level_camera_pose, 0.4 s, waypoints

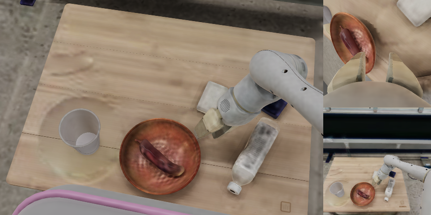R 118 994 373, -52 83 -21, 80 56 22, 49. Camera 1068, 0 91 41, 100 0 0
R530748343448583479580556522049

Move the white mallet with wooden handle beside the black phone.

R534743363471593477595525484089
